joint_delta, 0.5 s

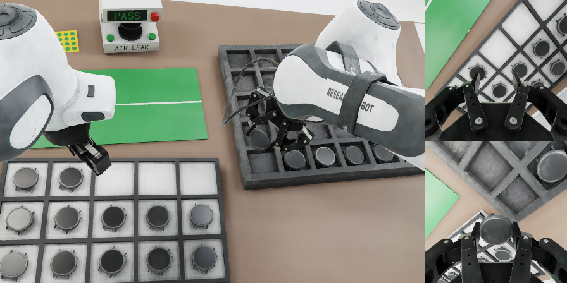R joints 7 -7 7 -136 21 130 43, 459 -227 114, -3 27 -96, -65 -73 -18, 46. L joints -21 -9 -18 -137 -15 134 18, 396 95 121, 1 -18 -98, -69 -71 12, 60. Camera 3 -1 858, 51 -15 -85, -4 -99 15

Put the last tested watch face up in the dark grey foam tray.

R495524540473307545664460 L504538462491625492378500
